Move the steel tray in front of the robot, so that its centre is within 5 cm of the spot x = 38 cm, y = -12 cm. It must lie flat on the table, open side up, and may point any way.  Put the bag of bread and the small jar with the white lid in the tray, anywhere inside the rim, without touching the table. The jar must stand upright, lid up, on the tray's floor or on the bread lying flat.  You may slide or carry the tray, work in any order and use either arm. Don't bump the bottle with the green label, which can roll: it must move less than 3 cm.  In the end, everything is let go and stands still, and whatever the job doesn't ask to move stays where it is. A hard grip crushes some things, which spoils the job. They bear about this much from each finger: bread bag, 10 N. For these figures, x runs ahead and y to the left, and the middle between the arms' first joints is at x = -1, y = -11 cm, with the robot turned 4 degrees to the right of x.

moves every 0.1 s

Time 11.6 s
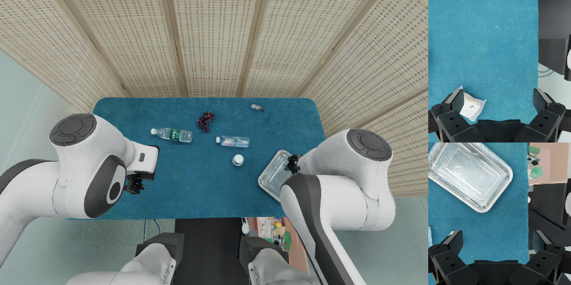C568 R572651276501600496495496400085e568562161 L448648283500600498494498400085e443563166

R497504504500500500490 L497503503
R495508507500500500490 L494507505
R486520517500500500491 L485517512500497500500
R478533526 L477528519500494500500
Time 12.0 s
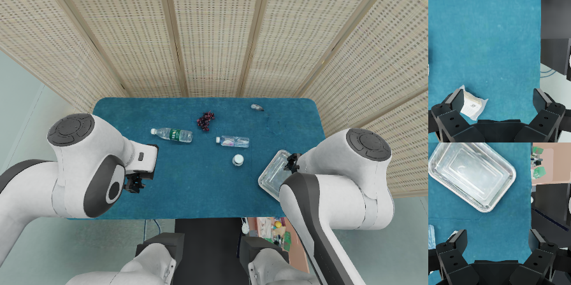C568 R572651278502600498495498400075e568561163 L447649285501600500495500400085e444562167

R467552537499498501500 L465545528499485500500
R459567545498497501500 L457559534497477501500
R455577550498497501500 L452570539496470501500
R453583551498497502500 L451575541496466501500
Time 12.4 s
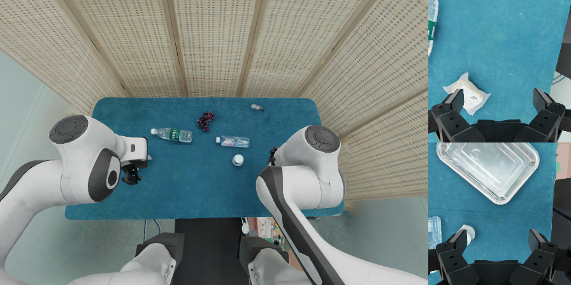C568 R563664288502600501499501400075e568557177 L437659292501600502514502401085e445558177

R454584552497497502500 L451578542496464501500
R455582553497498502500 L452578542496463501500
R459577551498498502500 L453576543496463501500
R462572548 L454575544496464501500
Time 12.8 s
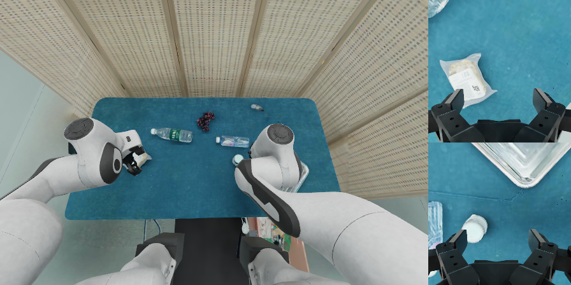C568 R550689303500600501502501400075e566556209 L422682304501600502553501415085e442555206

R470562541 L459571541497468501500
R475553534499499500500 L462567538497472500500
R482538526 L469557531498480500500
R486527519 L475548527498486500500
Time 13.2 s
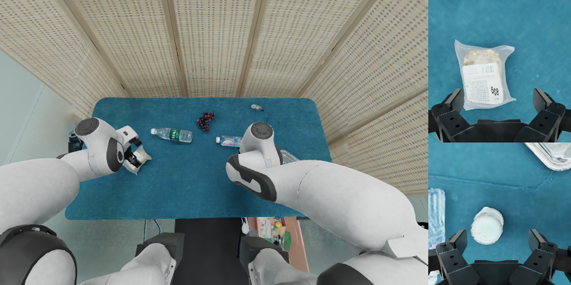C568 R543704312499600500503500400075e564561229 L411700313500600501573500431085e437559229

R491516512 L483535520499491499500
R494509507 L489524516499494499500
R496505504 L494515510500496499500
R497504502 L497509507500497500500
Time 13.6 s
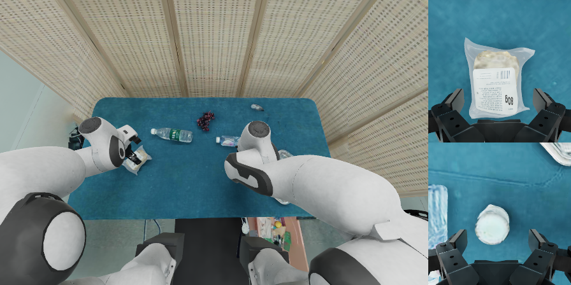C568 R542706314499600500504500400075e563563232 L408706316500600500576500435085e434563237

R497505502 L498506504
R497505501 L499506503
R497505501 L499506503
R498505502 L499506503
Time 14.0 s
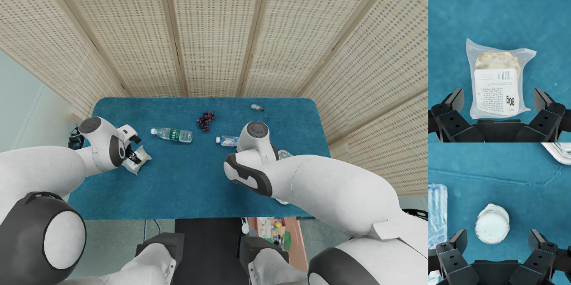C568 R541706314500600500504500400075e563563233 L407706317500600500576500435085e434563237

R499504502 L499506502
R500502502 L500506502
L500504502
L501503502
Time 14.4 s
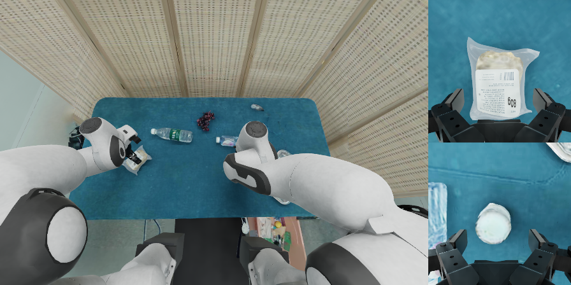C568 R541707314500600500504500400075e563564234 L407708317500600500577500436085e434564239

L501500501
R502499499 L501499501
R502499499 L501498500
R502499499 L500498499
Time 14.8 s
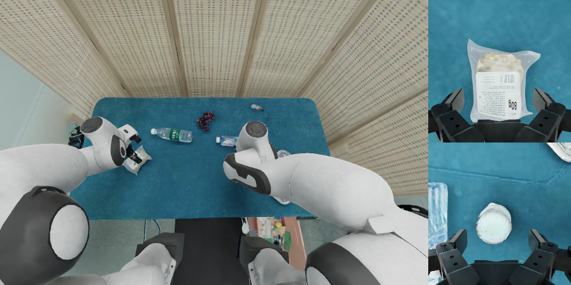C568 R541707315500600500503500400075e563564234 L407708318500600500577500436085e434564239

R502499499 L500498499
L500499498
L500499499
L501499499
L501499499
L501499499
L501499499
L501499499
L501499499
L501499499
L501499499
R500503500 L501499499
R500508502 L500499498
R500518504 L500499498
R500528505 L500499498
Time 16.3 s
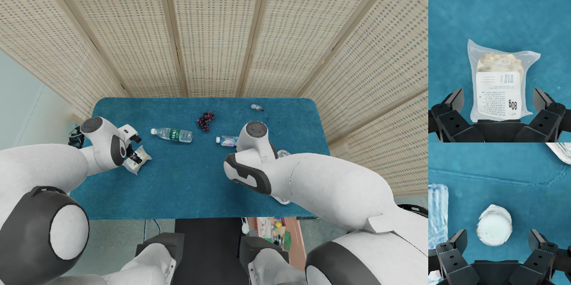C568 R542708315500600501504501400075e563565235 L407708318500600500577500436085e434564239

R499535505 L500499498
R498539504 L500499498
R497534505 L500499498
R496527506 L500499498
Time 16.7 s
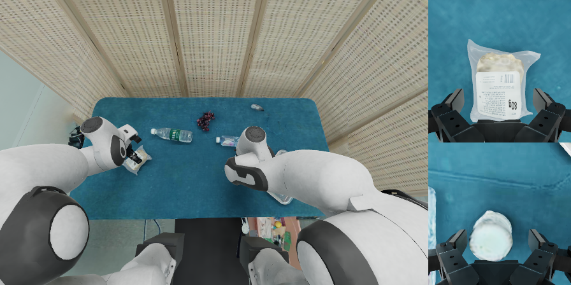C568 R542716314500600500504500400075e563568240 L407708318500600500577500436085e434564239

R496519508 L500499499
R496513508 L500498499
R496510508 L500498499
R496508508 L500498499
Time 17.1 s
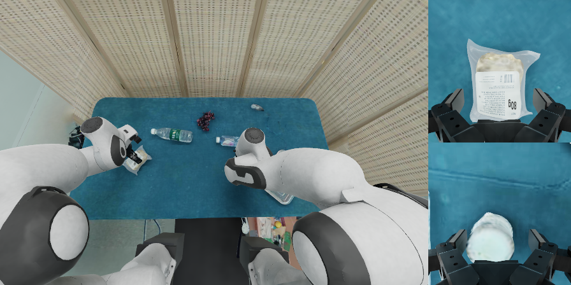C568 R542719314500600500504500400075e562569243 L407708317500600500577500436085e434564239

R496507507
R496507507
R496507507
R496507507
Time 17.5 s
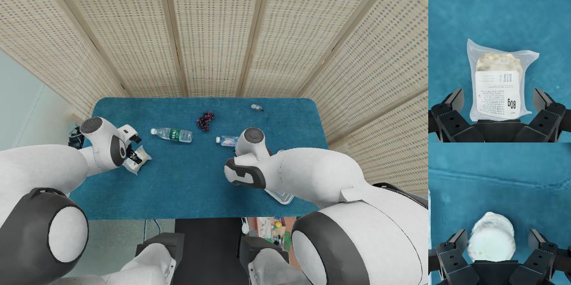C568 R542719315500600500504500400075e562570243 L407708317500600500577500436085e434564239

R497506506
R498505504
R499503502500500500460
R500500501500500500460
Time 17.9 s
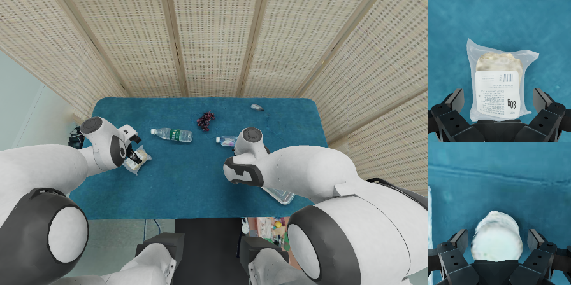C568 R541721316500600500504500400065e562571245 L407708317500600500577500436085e434564239

R501498500500500500460
R501497499500500500460
R501497498500500500460
R500497498500500500460
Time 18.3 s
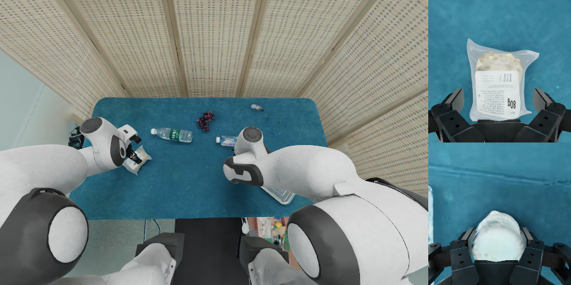C568 R541721316500600500504500400054e562571245 L407708317500600500577500436085e434564239

R500492498500500500460
R500487498
R501474498
R502462497
R510455490
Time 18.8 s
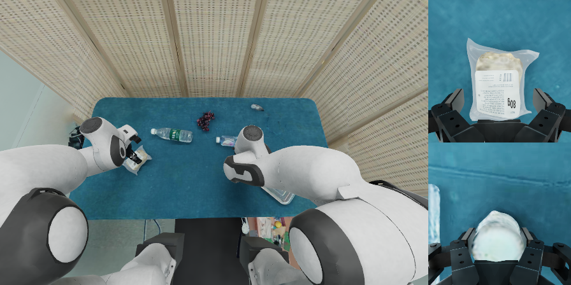C568 R541718317501600501504501400054e562570243 L407708317500600500577500436085e434564239

R518453483
R535462468499498501490
R550472454498497501490
R564483442498496502490
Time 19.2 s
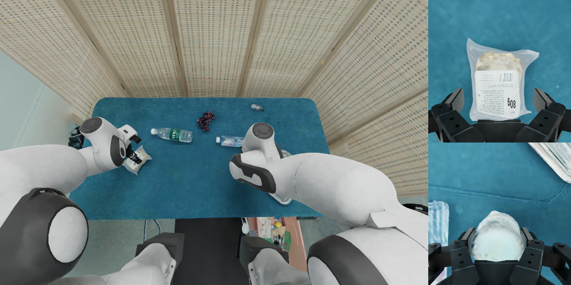C568 R550709313502600501505501400054e565564234 L407708317500600500577500436085e434564239

R571490437499495502490
R572493437500495502490
R570494438501495501490
R562495444501496501490
